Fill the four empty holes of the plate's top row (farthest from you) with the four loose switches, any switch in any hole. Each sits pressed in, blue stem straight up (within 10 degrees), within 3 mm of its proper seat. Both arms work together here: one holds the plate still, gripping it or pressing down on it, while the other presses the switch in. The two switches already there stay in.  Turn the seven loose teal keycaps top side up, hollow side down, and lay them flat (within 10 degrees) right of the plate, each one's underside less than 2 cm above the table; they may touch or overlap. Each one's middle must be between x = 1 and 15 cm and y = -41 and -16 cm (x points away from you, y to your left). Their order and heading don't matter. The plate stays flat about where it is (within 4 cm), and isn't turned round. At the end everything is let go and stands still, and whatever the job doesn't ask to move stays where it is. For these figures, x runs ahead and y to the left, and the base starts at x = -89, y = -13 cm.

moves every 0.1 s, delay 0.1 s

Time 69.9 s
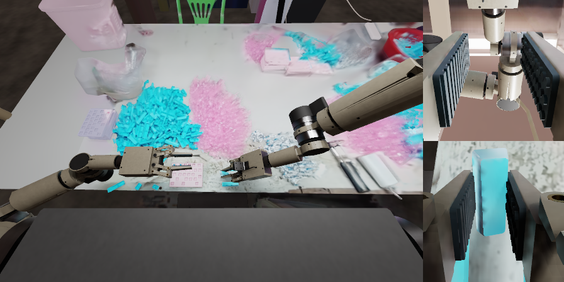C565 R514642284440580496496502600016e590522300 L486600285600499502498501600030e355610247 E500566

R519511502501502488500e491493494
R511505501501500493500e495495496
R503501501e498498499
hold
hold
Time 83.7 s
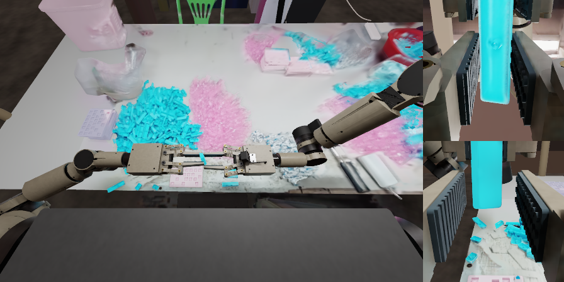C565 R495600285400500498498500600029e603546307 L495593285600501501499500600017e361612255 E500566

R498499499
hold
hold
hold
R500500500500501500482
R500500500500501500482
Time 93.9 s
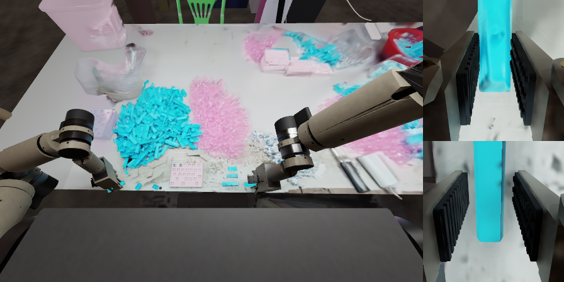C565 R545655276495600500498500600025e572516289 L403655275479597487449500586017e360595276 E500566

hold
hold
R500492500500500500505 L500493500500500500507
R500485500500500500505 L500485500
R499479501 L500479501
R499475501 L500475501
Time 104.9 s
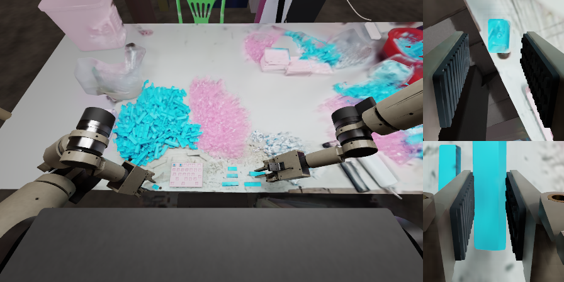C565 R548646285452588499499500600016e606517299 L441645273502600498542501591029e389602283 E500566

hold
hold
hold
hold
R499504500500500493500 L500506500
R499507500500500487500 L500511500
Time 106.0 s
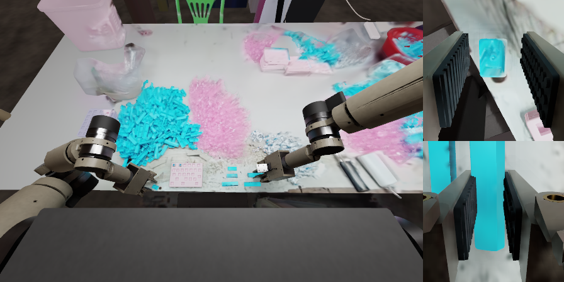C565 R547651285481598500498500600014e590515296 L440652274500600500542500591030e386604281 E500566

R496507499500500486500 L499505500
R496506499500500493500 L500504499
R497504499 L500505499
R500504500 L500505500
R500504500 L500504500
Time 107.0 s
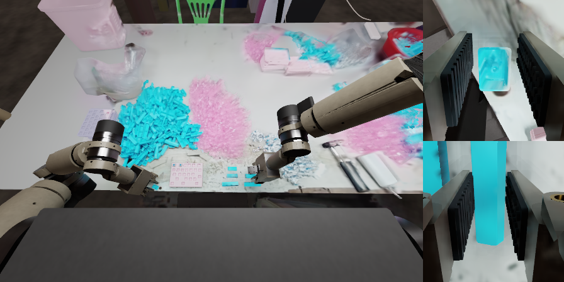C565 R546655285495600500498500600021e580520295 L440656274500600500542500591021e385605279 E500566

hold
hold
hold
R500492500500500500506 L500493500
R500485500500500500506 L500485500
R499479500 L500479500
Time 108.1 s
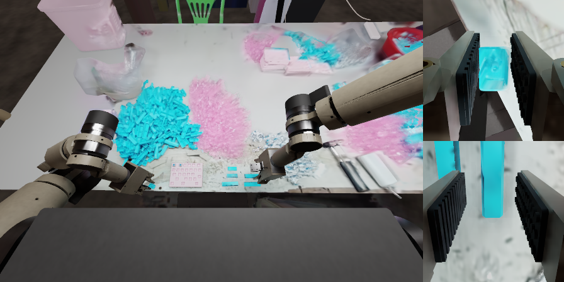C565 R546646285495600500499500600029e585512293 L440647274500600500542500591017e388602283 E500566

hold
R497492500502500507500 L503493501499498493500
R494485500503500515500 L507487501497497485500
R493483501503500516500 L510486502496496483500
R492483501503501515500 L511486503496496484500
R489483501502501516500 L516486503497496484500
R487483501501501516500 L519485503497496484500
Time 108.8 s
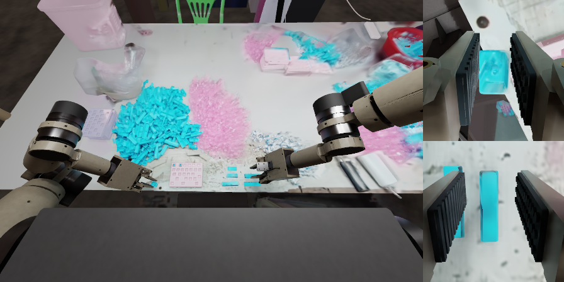C565 R541638285468595504499495600029e592505290 L446640275527596495536495593017e377604277 E500566

R485483501501501515500 L521485504496496484500
R485484501501501515500 L522486504496496484500
R484483500500500516500 L522486504496496484500
R484484500500500515500 L522486504496496484500
R483484500500501515500 L522485504497497484500
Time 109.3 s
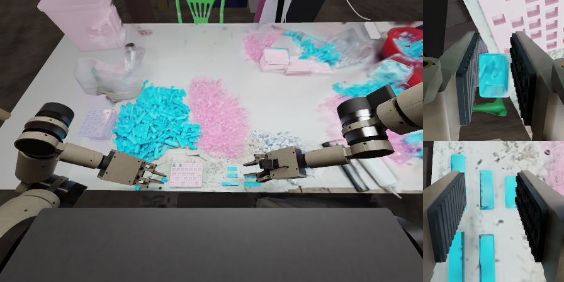C565 R531628285440580506502494600029e597504290 L458631277557582492526491596017e371610268 E500566

R483483500499500516500 L522485504496497483500
R483483500499500516500 L522486504496496483500
R483484501499500516500 L522486503496496484500
R483484500499499516500 L523485503496496484500e512516474
R483483500499499516500e509524513 L523485504496496484500
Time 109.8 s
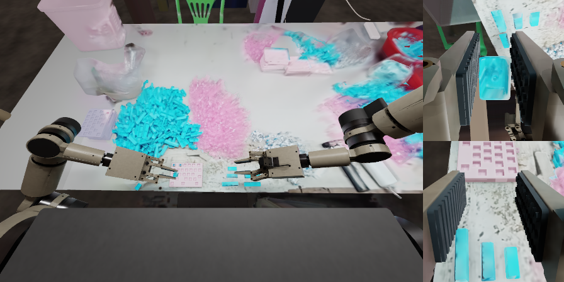C565 R520617285417555504503496600029e606515298 L472622280582556493515491598017e373618253 E500566

R483483500499499516500e506525512 L523485504496496484500
R483484500498499515500 L522486503496497484500
R482484500499499516500 L522485503496497483500
R483484500499498516500 L523485504496496483500
R483484499499498516500 L523485504496496484500
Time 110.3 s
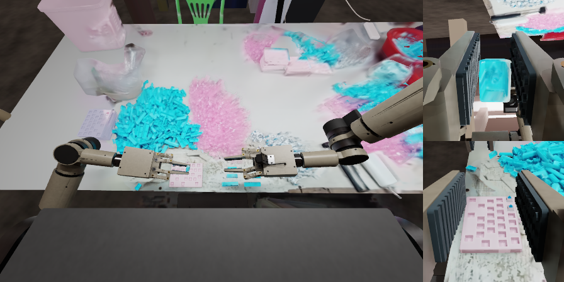C565 R511608285404527501500499600029e609530304 L484613283596527496505494600017e382625239 E500566

R483483500499498516500 L522485503496496484500
R483484499499498516500 L522485504496496483500
R482484499499498516500 L522485504496497484500
R490492499499499509500 L513492502497498491500
R498499500 L503499500
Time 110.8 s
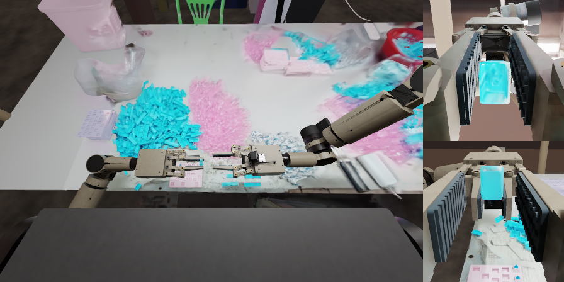C565 R502599285400500498498500600029e607544307 L495606285600500502498500600017e394628228 E500566

hold
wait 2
R490501500e493500500
R472501501e481503500
R469500499e480504500
R485499498e491502500
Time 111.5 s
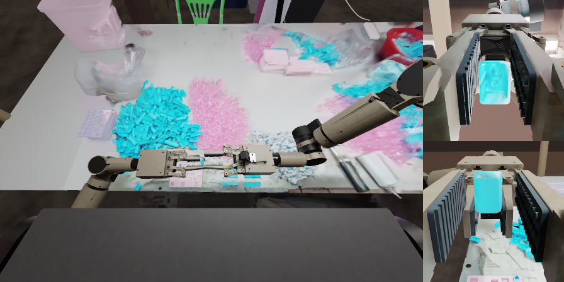C565 R495600285400500498498500600029e603546307 L495606285600500502498500600017e395628227 E500566

R497499499
hold
hold
hold
R500500500500500499482
R500500500500500499482
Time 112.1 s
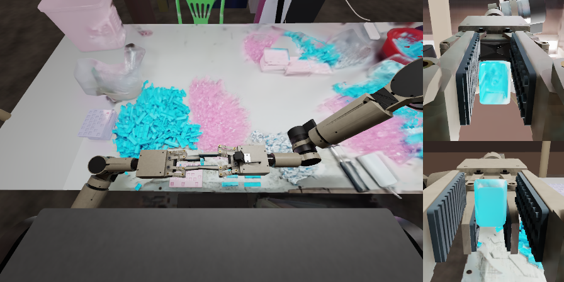C565 R493599285400500498498500600026e601547307 L495606285600500502498500600017e395628227 E500566

R500500500500500500488
R500500500500500500495
R500500500500500500495
R500500500500500500495
R500500500500500500505
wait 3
L500500500500500500514
L500500500500500500514
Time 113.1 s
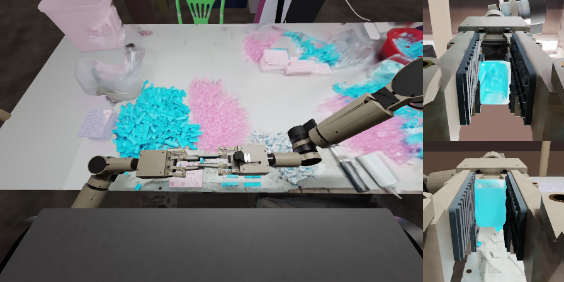C565 R493599285400500498498500600017e601546307 L495606285600500502498500600018e395628227 E500566

L500500500500500500511
hold
hold
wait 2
R507495500 L493495500
R513490500 L487490500
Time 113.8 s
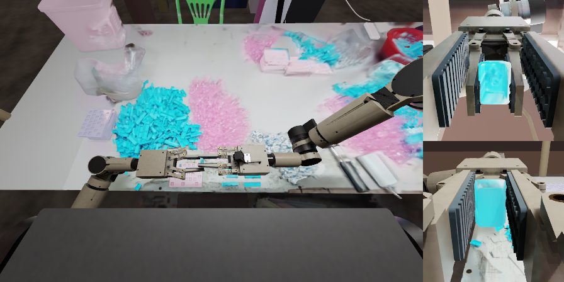C565 R493599285400500498498500600017e601545307 L495605285600500502498500600030e394628228 E500566

R519487501 L481487500
R523485501 L477485500
R513492501 L487492500
R502499501 L498499500
hold
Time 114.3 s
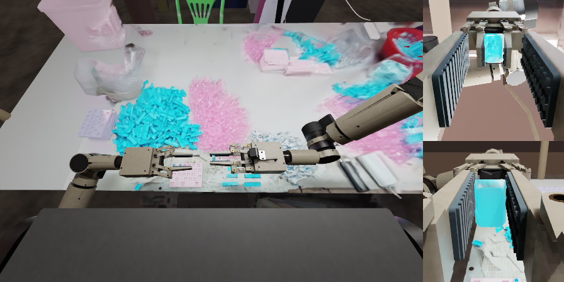C565 R501593285400500498498500600017e608539306 L487600285600500502498500600030e389627229 E500566

hold
R500502501500501499500e501499500
R500509505501502496500e502498500
R501518508503502492500e504496499
R503526512503503488500e505494499
R506532515503503486500e506493499
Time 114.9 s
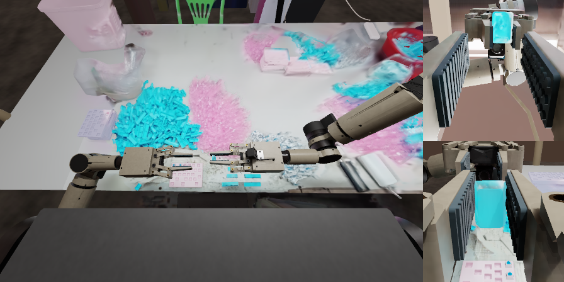C565 R501600288400510501501497600017e609538306 L487600285600500502498500600030e389627229 E500566

R510537516504503483500e507493499
R514541517504504481500e508491498
R519542516502503480500e508491498
R525542513501502479500e509490497
R530539511501502478500e510490497
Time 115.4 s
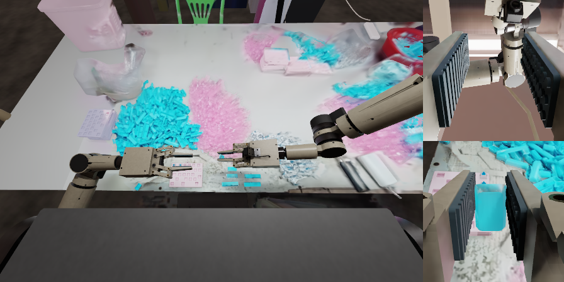C565 R509622296411544508504491600017e613534305 L487600285600500502498500600030e389627229 E500566

R534536506499502478500e510490497
R536531502498501480500e509490497
R537527498497499481500e508491496
R535521495496499483500e508491497
R533516493496499485500e507492497
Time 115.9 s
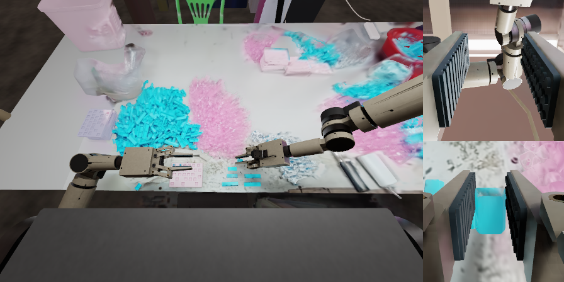C565 R531642297438578505501494600017e618529303 L487600285600500502498500600030e389627229 E500566

R530511491496498488500e507493497
R524507492496499491500e506495497
R517505495497500493500e503496498
R509502497499500496500e501497499
R503500498e500498499
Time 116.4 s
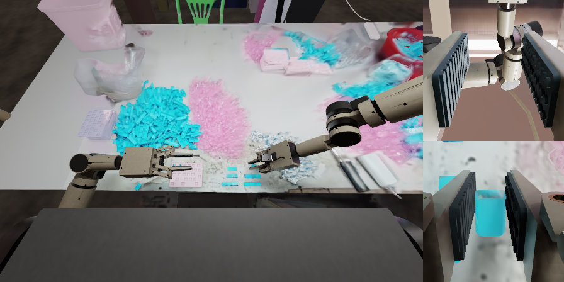C565 R542646293451587500499500600017e620526302 L487600285600500502498500600030e389627229 E500566

hold
hold
hold
hold
Re504503500 Le500500502
Re504503500 L501500497499502501500e499500504
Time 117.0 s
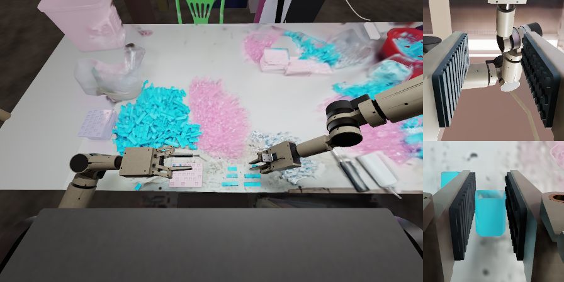C565 R543646293452588500499500600017e620525302 L487600285600500502498500600030e389627229 E500566

Re504503500 L503501492497504502500e499500507
L504502489496505503500e498499509
L504503486495507504500e497499512
L504504482494508506500e497498515
L504506480493508507500e496498516
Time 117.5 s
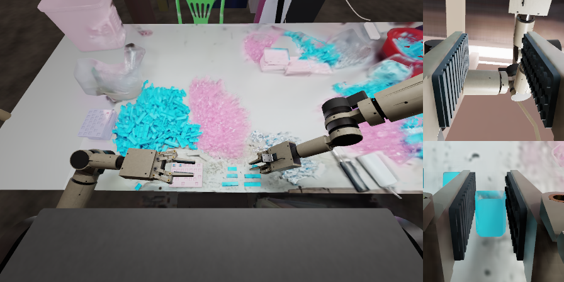C565 R543646293452588499498500600017e620526302 L489601278599507490509510599030e388627235 E500566

L503508479493509509500e496497518
L501511478492509511500e496496521
L499513478491508512500e495495520
L496517477490508515500e495494522
L492520477490508517500e496493524
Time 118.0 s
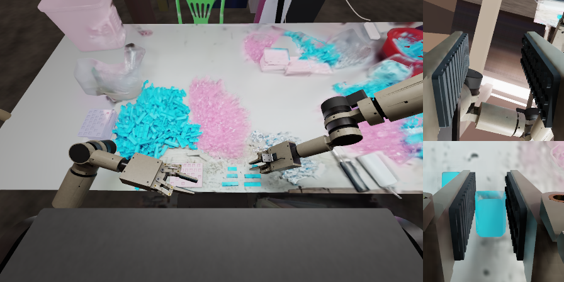C565 R543646293452588500499500600017e620526302 L489608265592525471521531593030e386624245 E500566

L489521479491507519500e495492525
L486524482491505521500e495490526
L482526485492503522500e494489524
L478527487492501524500e494488524
L474527492493499525500e495487524
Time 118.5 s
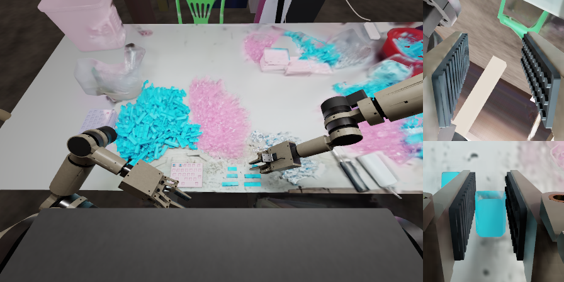C565 R543646293452588500499500600017e620526302 L481621255575550458512553584030e383620257 E500566

L470528496495498526500e495486523
L467527499496496526500e495485523
L465525503497494526500e494485521
L464522507498492526500e495484521
L463520510500490526500e495483520
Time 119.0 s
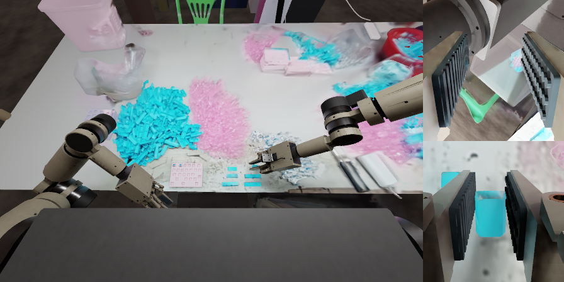C565 R543646293452588500499500600017e620526302 L461636254543579456471558576030e380611270 E500566

L462518512502489525500e495484518
L462514514503489523500e495484516
L463511515503489521500e495484515
L464508515504489520500e496485514
L466505516505488519500e497485513
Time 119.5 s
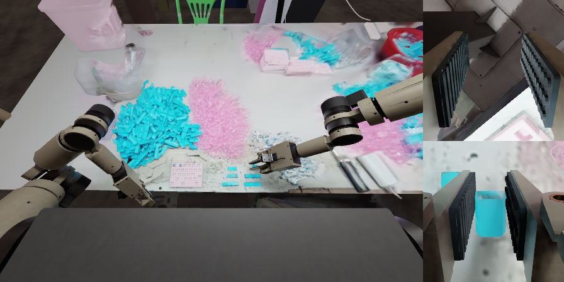C565 R543646293452588500499500600017e620526302 L442643260515593466437536569030e378603279 E500566

L469503516506489517500e497486511
L472502514506490515500e497488509
L475500513505491512500e497489508
L480499511505492510500e497491506
L484499509504494508500e499493505
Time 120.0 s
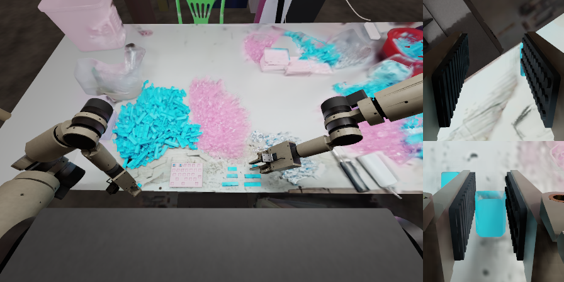C565 R543646293452588500499500600017e620526302 L425645268492597477416506555030e376597284 E500566

L489499507503496505500e499495503
L493499504502497503500e499497502
L497500501e500499501
hold
hold
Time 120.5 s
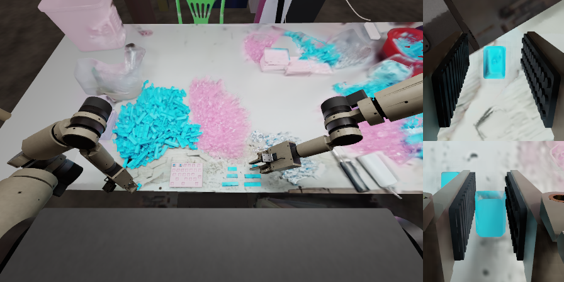C565 R543646293452588500499500600017e619526302 L422644270488597479414500551030e376595285 E500566

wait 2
R501504500500499493500e488498501 L500505500
R501507500500499487500e471493502 L500511500
R499506501500500486500 L500513499
R500507501500500486500 L500512499499501500500
R499507500500499487500 L499512499
R499507499500499486500 L499513499
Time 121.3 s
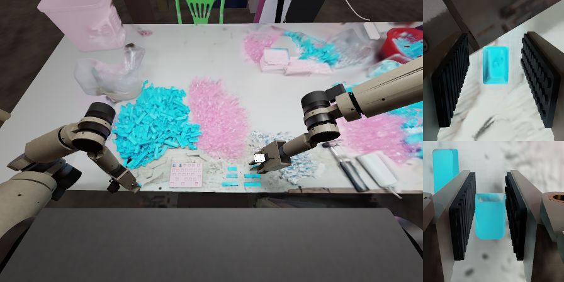C565 R544650293475597499499500600017e605524303 L422650270488597479414500552030e375597283 E500566

R499506499500499486500e462501496 L500509499
R499506500500499486500 L500505500
R499506500501499492500 L500504500
R497505500 L500504500
R500504500 L500504500
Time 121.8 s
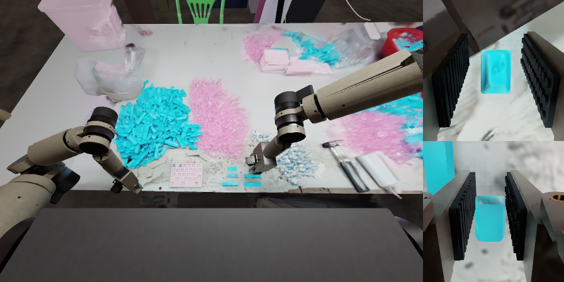C565 R544653293495600500498500600017e590525301 L422654270487597479414500552030e374598281 E500566

R500504500 L499504500
R500504500 L499503500
R500504500
R500503500500500500514 L500500500500501500484
R500501500500500500507 L500500500500501500484
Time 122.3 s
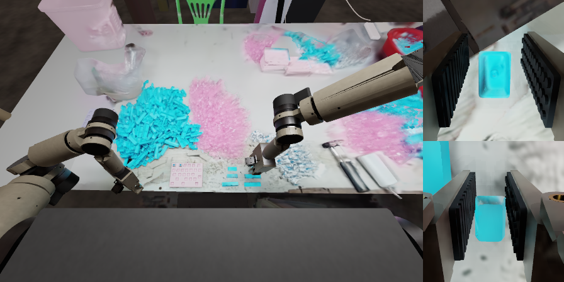C565 R544655293495600500498500600020e589527302 L422655270487597479415500552026e373599281 E500566

L500500500500500500488
hold
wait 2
L500500500500500500507
R499492500500500500505 L500492500
R499485500500500500505 L500485500
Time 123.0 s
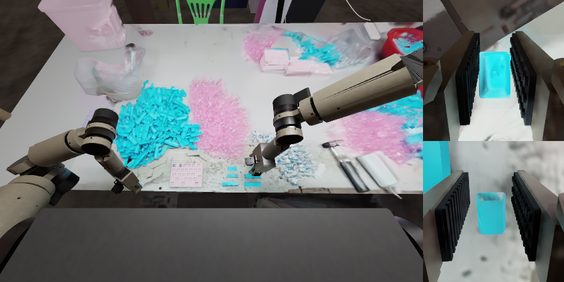C565 R544655293496600500498500600025e589526301 L422655270487597478415500552017e373598281 E500566

R500479500 L501480501
R500475500 L501475500
R500485501 L501485501
R500497501 L501497501
hold
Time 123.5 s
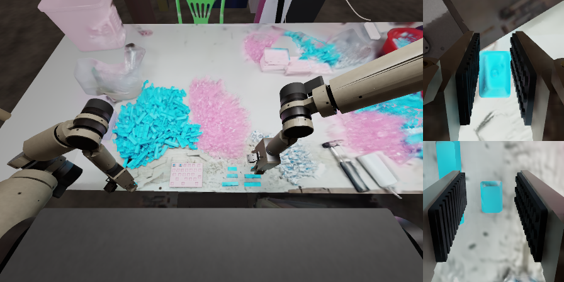C565 R544646293495600500498500600028e594519300 L422646270487597479415500552017e374595284 E500566

hold
R497493499501500507500 L503494503503504494500
R494486499502500514500 L506488507507507488500
R492483500502501515500 L510486509508507486500
R490483499501501514500 L513487509508508486500
R487484498501501514500 L516487509508508487500
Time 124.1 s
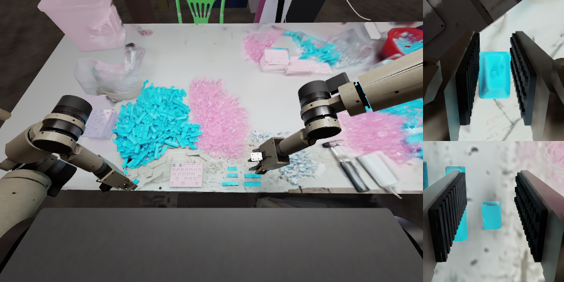C565 R540639292473596502498497600028e602515299 L427640273506599490422510562017e369594283 E500566

R484484498501501515500 L519486509508507486500
R487487498500500512500 L516489508506506489500
R491491499500501508500 L512492505504504493500
R491492499500501507500e501495497 L511493504504504493500e500507495
R491492498500500507500 L511494504504504493500e500509493
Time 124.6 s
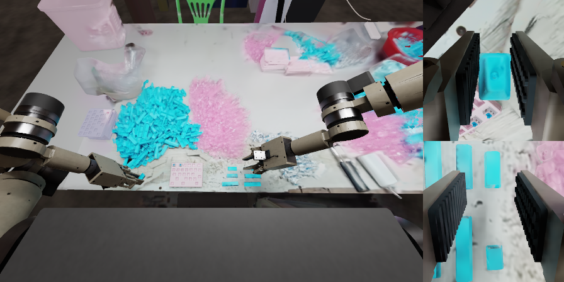C565 R533633291455589503500497600028e609513298 L434635277523597499431517571017e365594281 E500566

R495496499501500504500 L507496502502502496500
R495496499500500504500 L506496502502502496500
R492493499500500506500e503500500 L511494504504504494500
R490492499500500507500 L511493504504504493500
R491492498500500507500 L511493504503504493500
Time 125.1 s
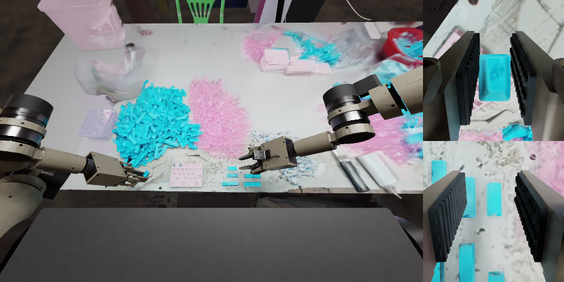C565 R528629291445583503501496600028e610511297 L439632279533594504438519576017e365597278 E500566

R495495499500500504500e494495497 L506497502502502496500e502507495
R490492499500500507500e493496497 L512493503504503493500e501510491
R481485498500500514500 L522487505507507488500
R481484497500500515500 L523486506508508486500
R482485497499500514500 L522486505507507486500
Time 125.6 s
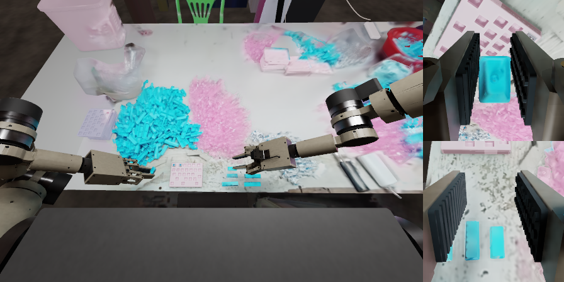C565 R521623290430571503501496600028e609512297 L448627281550586509449521583017e363601273 E500566

R481485496499500514500 L522487504507507486500
R480484497500500515500 L522487504508508486500
R481484497499500515500 L522487502508507487500
R481484497499500515500 L523486502507507487500e505518476
R480484497499499515500 L522486501507508486500e507518475
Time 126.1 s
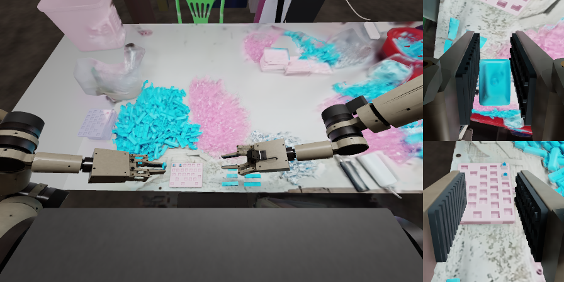C565 R510614288412548502502498600028e611522301 L461619284572568512468518593017e360608261 E500566

R480484496499499514500 L523486501507508486500
R480484497499499514500 L523487500507507486500
R480484496499499515500 L523486500507507486500
R480484496499499515500 L522487499507507486500
R481484497500499515500 L523486499507508486500
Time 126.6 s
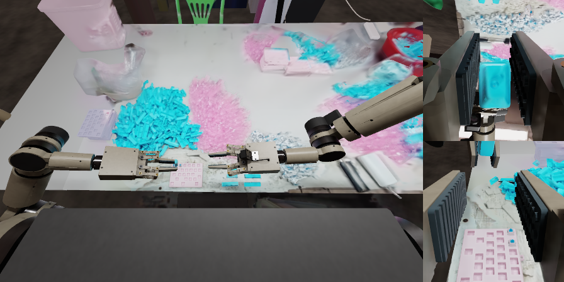C565 R498603286402518500500500600028e611538306 L475610285591542508488508599017e365617249 E500566

R481483497500499515500 L523486499507508486500
R480484496499499515500 L523486499507507486500
R489492497499499508500 L512493499504504493500
R497499499 L502499500
hold
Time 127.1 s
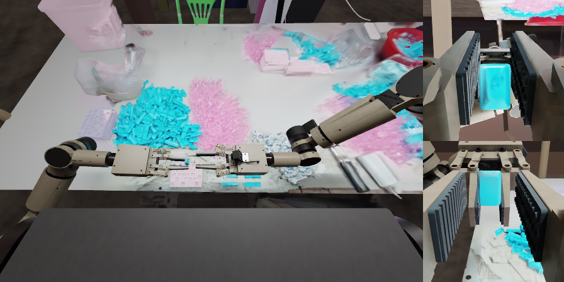C565 R491597285400500498498500600028e607550308 L483605284597525501499500600017e372621244 E500566

hold
hold
R490501499e493502500
R471501499e479506500
R468500498e476505499
R485499498e489502499
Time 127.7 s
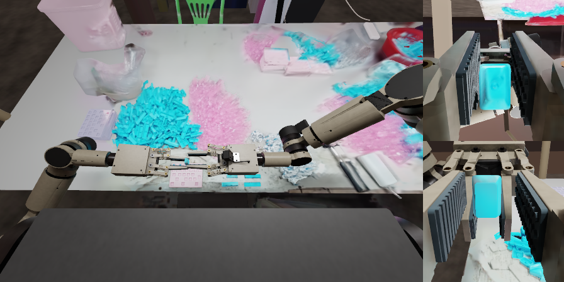C565 R483598285400500498498500600028e602551308 L483605284597525501499500600017e372621244 E500566

R497500499
hold
hold
hold
R500500500501500499483
R500500500500500499483
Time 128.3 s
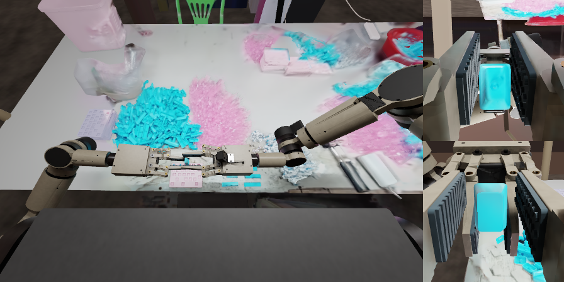C565 R481598284400500498498500600023e600552307 L483605284597525501499500600017e372621244 E500566

R501500500500500500488
R501500500500500500495
R500500500500500500495
R500500500500500500495
R500500500500500500505
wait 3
L500500500500500500514
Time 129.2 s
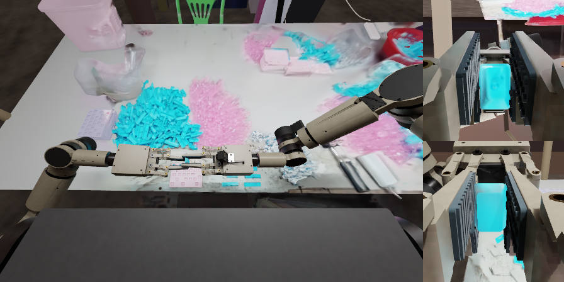C565 R481598284400500498498500600017e600552307 L483605285597525501499500600017e372621244 E500566

L500500500500500500514
L500500500500500500510
hold
hold
hold
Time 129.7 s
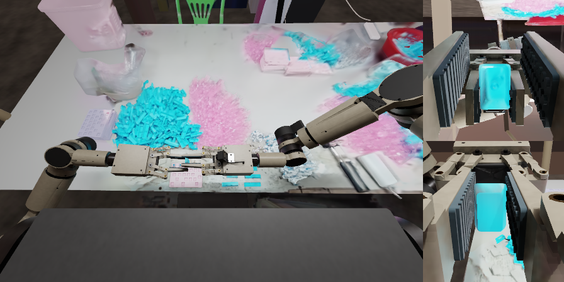C565 R481597284400500498498500600017e601551307 L483605285597525501499500600029e371621244 E500566

hold
R506495500 L494495500
R513490500 L487490500
R519487501 L481486500
R523485501 L478484500
R513491501 L487492501
R503498501 L497499501
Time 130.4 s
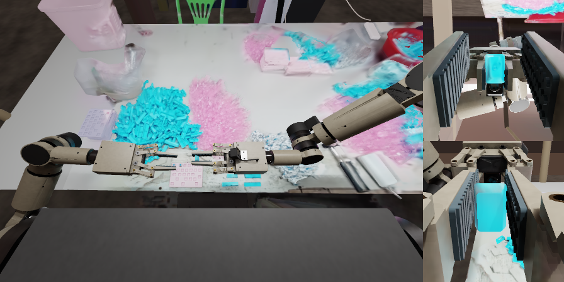C565 R489592285400500498498500600017e607546307 L475599284597525501499500600029e367619245 E500566

hold
hold
R500504501500500498500e500498500
R501513504501501494500e500496500
R502524507502502489500e501493499
R505535510503502485500e501491499
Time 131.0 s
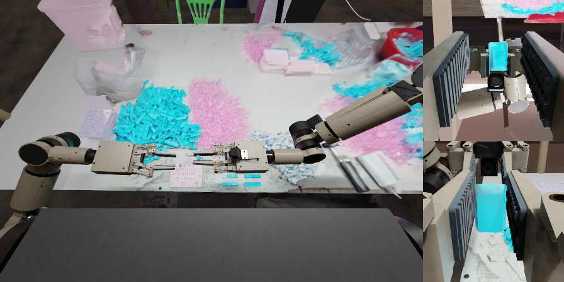C565 R490596286400507499499499600017e607544307 L474599284597525501499500600029e366619245 E500566

R511544512504502481500e501488498
R517549513503502478500e502485498
R524549513502501476500e502484497
R531549512502501475500e502483497
R537545510501501476500e502484497
